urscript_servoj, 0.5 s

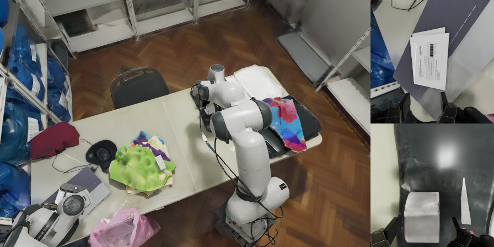R joints -13 36 -17 -102 14 136 -21, 583 -624 80, 0 0 -100, -28 -96 0, 80. L joints 14 1 -12 -146 68 156 -16, 517 362 165, 37 38 -85, -60 -60 -53, 49. Camera 65 -8 1217, 39 -31 -87, -62 -79 0
servoj([-0.2183, 0.6356, -0.2891, -1.7777, 0.2528, 2.3735, -0.3694]) # right
rq_move(25) # right
servoj([0.2403, 0.0156, -0.2143, -2.5416, 1.1885, 2.7251, -0.2732]) # left
rq_move(113) # left

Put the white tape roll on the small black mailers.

servoj([-0.2161, 0.6262, -0.2908, -1.7869, 0.2495, 2.3692, -0.3672]) # right
rq_move(27) # right
rq_move(112) # left
